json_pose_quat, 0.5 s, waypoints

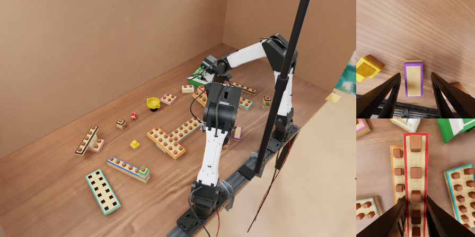R 376 -213 65, 26 -4 -97, -15 -99 0, 31. L 172 -58 24, 0 -2 -100, 43 -90 2, 58. Camera -251 601 912, 52 -48 -70, -68 -73 0
{"right": {"position": [0.376, -0.213, 0.065], "rotation": [0.009, 0.989, -0.073, 0.130], "gripper": 0.031}, "left": {"position": [0.172, -0.058, 0.024], "rotation": [0.011, 0.975, 0.223, -0.002], "gripper": 0.058}}

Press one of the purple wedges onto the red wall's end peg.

{"right": {"position": [0.376, -0.213, 0.064], "rotation": [0.010, 0.989, -0.073, 0.130], "gripper": 0.019}, "left": {"position": [0.172, -0.054, 0.018], "rotation": [0.000, 0.975, 0.223, 0.003], "gripper": 0.060}}
